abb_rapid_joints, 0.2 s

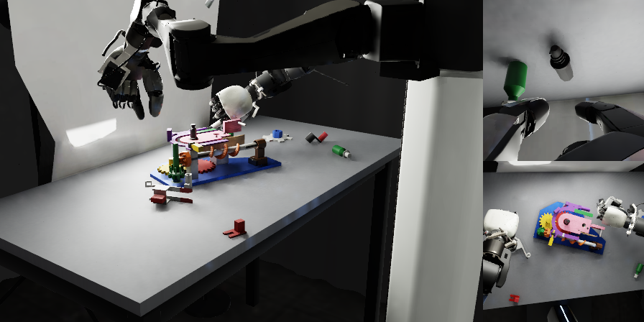R joints -27 -86 116 -85 53 -48, 610 -116 71, 64 0 -77, 5 100 5, 27, tips -12 -98 80, -12 -46 85, -23 -74 14, -41 -74 7, -58 -73 -5. L joints -11 -47 64 21 57 41, 441 280 208, -29 -27 -92, 95 2 -31, 29, tips 13 -99 78, 13 -45 78, 18 -72 14, 35 -73 4, 53 -71 -3. Camera -527 1046 492, 64 -71 -31, -74 -67 0
T_ROB_R: MoveAbsJ [-27.2,-86.1,116.0,-84.9,53.2,-47.7], vmax, fine, tool0;
T_ROB_R: g_MoveTo 26.6;
T_ROB_R: Set_thumb [-12.2,-98.2,79.7];
T_ROB_R: Set_index [-12.2,-45.7,84.8];
T_ROB_R: Set_middle [-23.1,-74.3,14.4];
T_ROB_R: Set_ring [-40.8,-74.2,7.4];
T_ROB_R: Set_little [-58.0,-72.7,-4.9];
T_ROB_L: MoveAbsJ [-11.0,-46.7,63.7,21.3,57.0,41.2], vmax, fine, tool0;
T_ROB_L: g_MoveTo 28.8;
T_ROB_L: Set_thumb [12.5,-99.0,78.2];
T_ROB_L: Set_index [13.1,-44.8,77.8];
T_ROB_L: Set_middle [18.3,-72.4,14.1];
T_ROB_L: Set_ring [35.2,-72.8,4.2];
T_ROB_L: Set_little [52.6,-71.4,-3.1];

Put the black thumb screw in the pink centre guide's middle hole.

T_ROB_R: MoveAbsJ [-28.3,-87.5,118.1,-84.1,54.2,-48.7], vmax, fine, tool0;
T_ROB_R: g_MoveTo 33.3;
T_ROB_R: Set_thumb [-12.4,-97.3,79.5];
T_ROB_L: g_MoveTo 35.0;
T_ROB_L: Set_thumb [12.6,-98.8,78.2];
T_ROB_L: Set_index [13.2,-45.4,77.6];
